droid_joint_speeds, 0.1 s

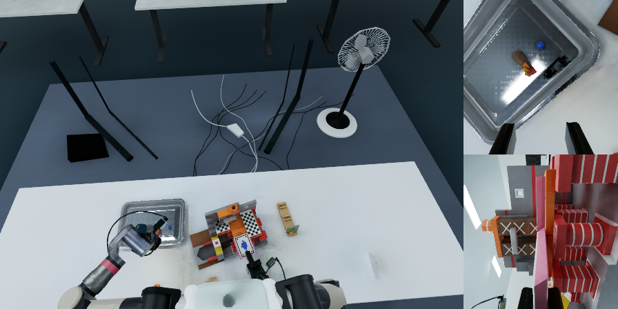R joints -24 -40 84 -94 97 74 126, 248 -96 105, 95 33 0, 0 0 -100, 10. L joints -16 76 -7 -123 54 71 93, 346 344 169, 35 0 -94, -66 -71 -25, 46. Camera -96 -14 1426, 57 -3 -82, -8 -100 -2

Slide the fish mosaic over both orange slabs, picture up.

[-0.05, 0.01, -0.03, 0.02, -0.05, -0.05, 0.00, 1.00, 0.00, 0.00, 0.00, 0.00, 0.00, 0.00, 0.00, 0.04]
